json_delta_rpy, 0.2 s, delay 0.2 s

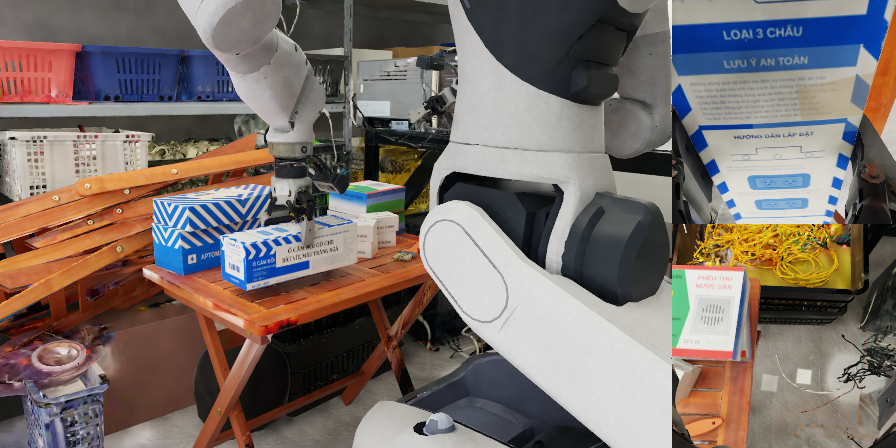R 461 -256 268, 81 9 -57, 11 -99 1, 126. L 312 237 83, 1 0 -100, -100 -4 0, 86. Camera -499 786 334, 76 -61 -22, -62 -78 0

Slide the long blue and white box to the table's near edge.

{"left": {"position": {"x": -15.3, "y": -0.9, "z": -6.0}, "rotation": {"roll": -0.3, "pitch": 0.0, "yaw": -0.4}, "grip": 0.54}}
